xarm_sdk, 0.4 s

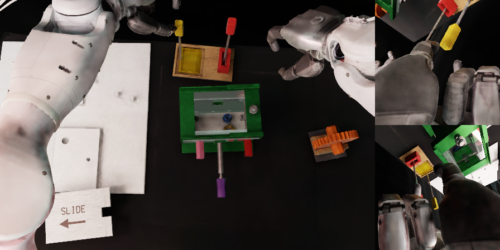R 554 -133 240, -3 13 -99, -98 -21 0, 38, tips -46 -74 199, -41 -117 198, -20 -78 101, 0 -78 92, 18 -85 81. L 657 81 215, -5 -51 -86, 99 -10 0, 39, tips -51 74 196, -48 123 197, -20 76 99, 0 77 93, 18 84 83. Camera 248 51 965, 24 0 -97, 0 -100 0
right.set_servo_cartesian([554.4, -132.8, 240.0, -179.9, 7.6, -77.9])
right.set_gripper_position(341)
right.move_thumb(-45.8, -74.2, 199.3)
right.move_index(-41.5, -117.3, 198.2)
right.move_middle(-19.8, -77.5, 100.6)
right.move_ring(-0.2, -77.9, 92.3)
right.move_little(18.2, -84.9, 80.9)
left.set_servo_cartesian([657.2, 81.2, 215.3, 180.0, 30.7, 84.0])
left.set_gripper_position(355)
left.move_thumb(-51.0, 74.2, 196.4)
left.move_index(-48.1, 122.7, 197.0)
left.move_middle(-20.2, 75.8, 98.8)
left.move_ring(-0.4, 76.9, 93.1)
left.move_little(18.4, 83.5, 82.7)

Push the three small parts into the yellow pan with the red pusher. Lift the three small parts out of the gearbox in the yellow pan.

right.set_servo_cartesian([559.7, -127.1, 242.2, -179.8, 9.6, -78.8])
right.set_gripper_position(368)
right.move_thumb(-45.6, -74.7, 199.1)
right.move_index(-41.4, -117.2, 198.2)
left.set_servo_cartesian([657.3, 81.5, 215.3, 180.0, 30.7, 84.0])
left.set_gripper_position(379)
left.move_thumb(-50.9, 74.3, 196.4)
left.move_index(-48.0, 122.5, 197.0)
